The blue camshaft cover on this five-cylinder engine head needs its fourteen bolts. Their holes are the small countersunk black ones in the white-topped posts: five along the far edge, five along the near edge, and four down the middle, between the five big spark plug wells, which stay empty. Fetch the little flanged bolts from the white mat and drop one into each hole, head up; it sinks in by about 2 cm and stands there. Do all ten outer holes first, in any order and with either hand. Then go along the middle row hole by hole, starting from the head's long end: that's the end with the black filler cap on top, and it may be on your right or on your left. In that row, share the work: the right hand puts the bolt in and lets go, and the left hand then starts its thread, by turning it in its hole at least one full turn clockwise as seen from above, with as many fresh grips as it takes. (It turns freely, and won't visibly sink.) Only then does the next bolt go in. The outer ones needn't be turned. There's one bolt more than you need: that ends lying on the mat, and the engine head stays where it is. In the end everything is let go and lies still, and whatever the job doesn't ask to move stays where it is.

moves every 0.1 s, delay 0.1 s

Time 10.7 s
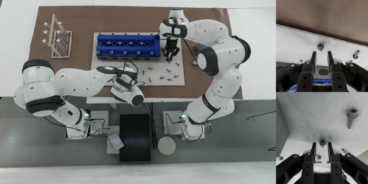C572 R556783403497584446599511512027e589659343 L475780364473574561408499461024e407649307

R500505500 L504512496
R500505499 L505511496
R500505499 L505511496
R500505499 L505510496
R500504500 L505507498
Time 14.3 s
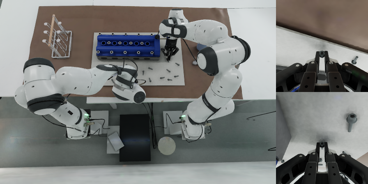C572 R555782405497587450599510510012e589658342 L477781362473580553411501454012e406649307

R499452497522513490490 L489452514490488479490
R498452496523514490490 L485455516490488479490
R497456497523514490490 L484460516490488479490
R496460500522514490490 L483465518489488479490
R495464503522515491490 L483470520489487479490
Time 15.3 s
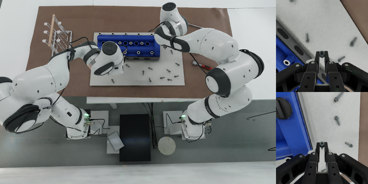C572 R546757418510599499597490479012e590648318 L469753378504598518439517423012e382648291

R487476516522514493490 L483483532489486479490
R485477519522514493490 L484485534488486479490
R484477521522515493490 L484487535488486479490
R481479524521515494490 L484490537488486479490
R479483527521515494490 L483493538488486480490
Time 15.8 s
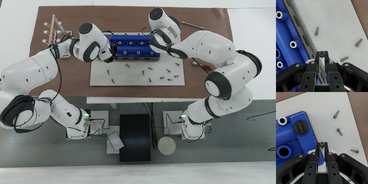C572 R540751425523595523592487462012e588648317 L461748390528596505459517410012e377648294

R478488530521515494490 L483499539487486481490
R478492531520515493490 L484504541486486482490
R478495530520515493490 L486510541487487483490
R478497530520515493490 L487514540488488484490
R485496522515512495490 L492514531491491490490
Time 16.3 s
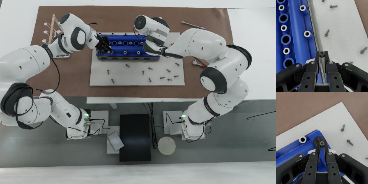C572 R532748436536583543584492446012e583651325 L455746402552585497480509403012e375648300

R487498519513511496490 L494515525493493492490
R490498518513511496490 L496514521494494493490
R492496516513510496490 L497513518495494494490
R493498513512509496490 L495514516496495495490
R494499510511509496490 L496513514497496496490
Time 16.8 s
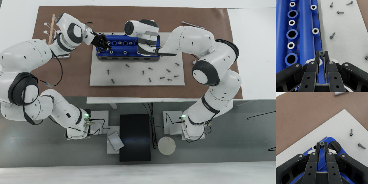C572 R526751443545574550577496437012e577656334 L453749407562578495489502401012e378647307

R497499509511508496490 L496512512497497497490
R499497507509507497490 L497511511498497498490
R500497505508506498490 L497510511
R502496505508506498490 L497510510
R503495504508505498490 L497510510
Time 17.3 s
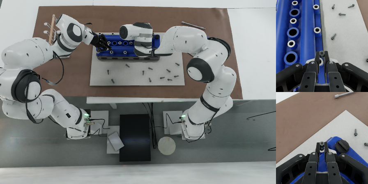C572 R523754446550568553574498432012e573660339 L452751408565576494492499400012e379647309

R503495502506504498490 L496509510
R503495501505504499490 L496509510
R504493501505503499490 L496509510
R504491501505503499490 L497508510
R504490501504503499490 L497508509
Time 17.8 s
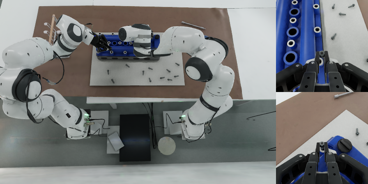C572 R523756446551567554573500431012e572661341 L452752409565576494492499400012e380647310

R504490501504503499490 L497507508
R504490501504503499490 L498505506
R504490500504503499490 L499503504
R503491500503502499490 L500501502
R502493499
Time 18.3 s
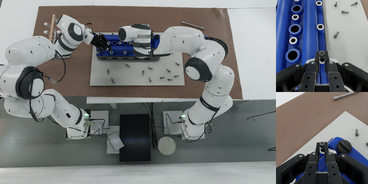C572 R523755447553565554571501430012e572661341 L452754411565576494493499400012e382647312

R502495499
R503497499
R503498499
R502498499
R502498499
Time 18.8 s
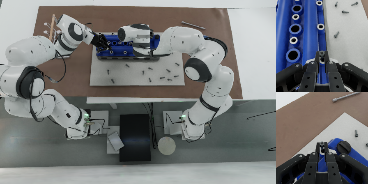C572 R524754447554564555571501429012e571661340 L452754411565576494493499400012e382647312

R501499498
R501500498
R501501498
R501501498
R501501498 L500499498
R501501498 L500499498
R501501498 L500499498
L500499498
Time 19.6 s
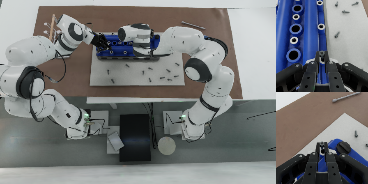C572 R524754447554564555571501429012e571661340 L452754411565576495493499400012e382647312

L500499498
L500499498
L500499498
L500499499
L500498499
L500498499
R499506500 L500504498
R499510500 L499509498
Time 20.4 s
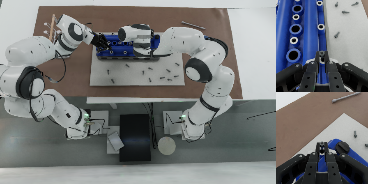C572 R524754446554564555571501429012e572661340 L452754411565576495493499400012e382647312

R499511500 L499511498
R498512501 L499511499
R498512502 L500510501
R497513503 L500510503
R497514504 L500512504
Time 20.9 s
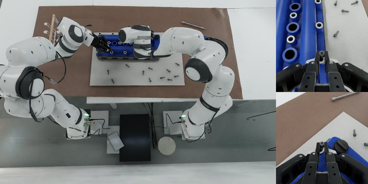C572 R525756445554564554571500430012e572661340 L452756410566575495493499400012e382647312

R497514505 L499513504
R497514506 L499514504
R497513506 L499514505
R497512506 L499513506
R497510506 L499512507
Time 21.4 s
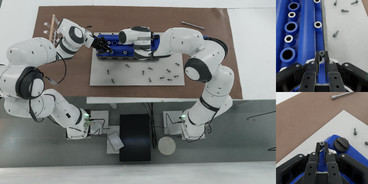C572 R525758445554565554571500430012e571661340 L452757409566575495493500400012e382647312

R497508506 L499511507
R497507506 L498511508
R497507506 L498511508
R497507506 L499510508
R497507505 L500506507
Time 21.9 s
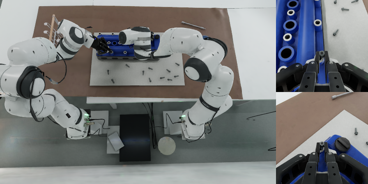C572 R525759445554564555571501430012e571662341 L451759409566575495493500400012e383647313

R497507504 L500505505
R498506503 L500503503
R499504501
L501498499
R499497499 L501495499
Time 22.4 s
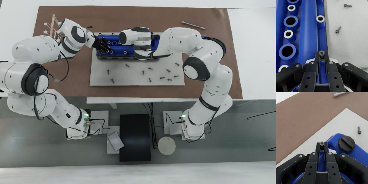C572 R524761446553564555571501430012e570663342 L451762411564576495493499400012e385648316

R499497499 L501494499
R499497499 L501494499
R499497499 L501494499
R499497499 L501494499
R500497499 L501495499
R500497499 L501495499
R500497499 L501495499
R500497499 L501495499
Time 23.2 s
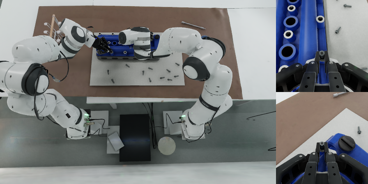C572 R524761446553564555571501430012e570663342 L451762411564576494493499400012e385648316

R500498499 L500495499
L500496499
L500496499
L500498499
L500499499
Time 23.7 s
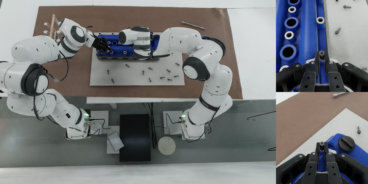C572 R524761446553564555571501429012e570663342 L451761411565576495493499400012e385648315

hold
hold
hold
R500499499500500500515 L500501499500500500515
R500499499500500500515 L500501499500500500515
R500499499500500500515 L500501499500500500515
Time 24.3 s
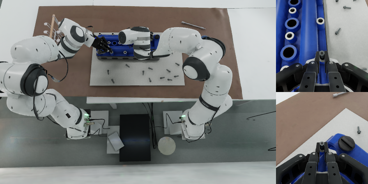C572 R524761446553564555571502429016e570663342 L452760411565576495493499400016e384648315

R501499499500500500507 L500502499500500501507
R502501498 L498505498
R503501498 L498507498
R503501498 L497507498
R503501498 L497507498
R503501498 L497506499
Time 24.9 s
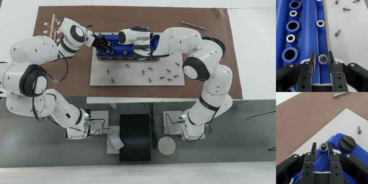C572 R523760447553564555571502429027e570663342 L452759411566575495492500400027e384648315

R503501499 L498505500
R503501499 L498504502
R502500499 L498502502
R502499499 L499500502
R503488499499500501507 L499492498500504501506
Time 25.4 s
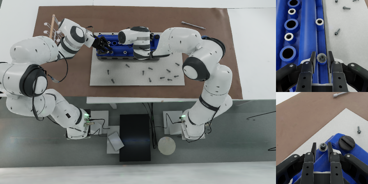C572 R523760446553564555571502429027e570663342 L452760410565575495493500400027e384647314

R504477499498501502507 L499483495499508501506
R512465498497502503506 L501476484499512500506
R518456498497503504500 L502470474499515499500
R521455498497503504500 L502469468499516498500
R530463495497503504500 L501474461499517498500
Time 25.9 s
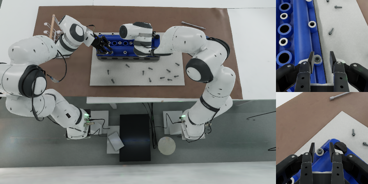C572 R527751446553568551569501427034e573660338 L452757406563577487481499402033e383647313

R537473493497502504500 L500479457499517498500
R541481491497502504500 L500485455500517498500
R544493491497502505500 L500492453500518498500
R545502491497502506500 L499497451500519498500
R544508492497501506500 L498500452501519498500
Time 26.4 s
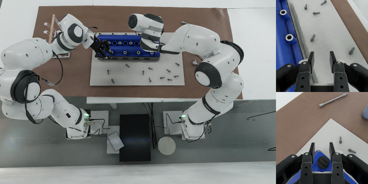C572 R541742444552573544564500423034e581653330 L453753393558577474461498408033e379647309

R541517492498501505500 L498505453501519498500
R538523492498501505500 L499508454501519497500
R534527492497501506500 L500510455500519497500
R529533494497501506500 L500514458500520497500
R525537495497501506500 L500518461500520498500
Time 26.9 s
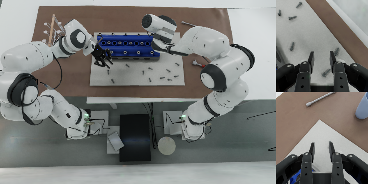C572 R557750441550577539561500421034e586651325 L453758378552577462443498418033e378647307

R521538496497502506500 L501520464500520498500
R515542497497502506500 L500526469500520498500
R510545499498503507500 L500532474500521499500
R504539502499503506500 L499529482499518499500
R500539504499503506500 L500531488499518500500
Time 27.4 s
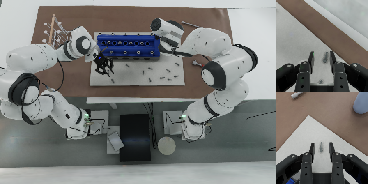C572 R566763438547582533559499419034e588651327 L453766366543576452426500433033e380647309

R498537505499503506500 L500530493499517500500
R496529506500503505500 L501522497499514500500
R496526506500503504500 L501519501499511500500
R495523506500502504500 L502516502499510500500
R494519507501502504500 L502513502499508499500
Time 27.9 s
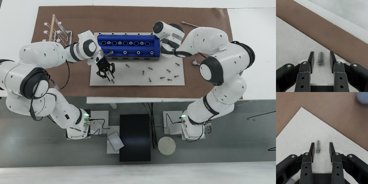C572 R568774437545584529557498418034e588653332 L452775362536576446417499443033e387647315

R494517508502502503500 L502511502499506499500
R494513508502501503500 L503507503499505499500
R494511508502501502500 L504505503499503499500
R494508509502501502500 L504503503499503499500
R495507509503501502500 L505502503499503499500
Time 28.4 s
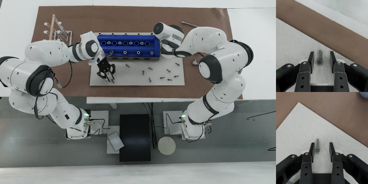C572 R567778436544585528556498417034e587654334 L452779362533576444415498448033e390648318

R495506509503501502500 L505502503499503498500
R495506509503500502500 L505502503499503498500
R495509509503500502500 L505504503
R495512509503500502500 L505507502
R496513508 L505509502
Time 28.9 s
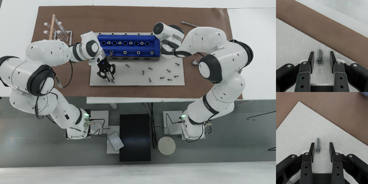C572 R567779437543586528556499417034e587654335 L452779363532577444414498449033e391648318

R497513508 L505510502
R498510509502499500491 L506508502499500498491
R498507509502499499491 L506506503500500498491
R498505509503499499491 L506504503500500498492
R498504510503499499500 L507504503
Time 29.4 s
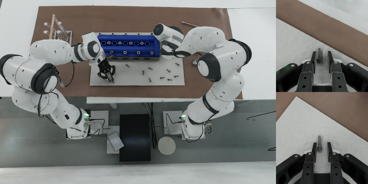C572 R566782436542586527555499417025e587655336 L451782362531576443414497450024e393649320

R498505510503499500500 L507504503
R498505510503499500500 L507505503
R498505510503499500500 L507505503
R498505510503499499500 L507505503
R497504510503499499500 L507504503
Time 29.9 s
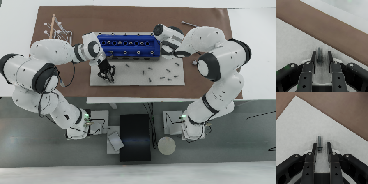C572 R567783436542586527555499417024e587655337 L451783362531576443413497450024e394649321

R497504510503499500500 L507503504
R497503510503499500500 L507502504
R497502510503499500500 L507502504
R498502510503499500500 L505502503
R498502509 L503502502
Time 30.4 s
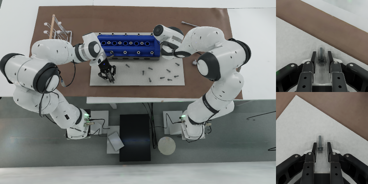C572 R566784437542586528556499417024e587656337 L452783363532576443414499450024e395649321

R498502507 L501501501
R499501505
R499501503
hold
hold
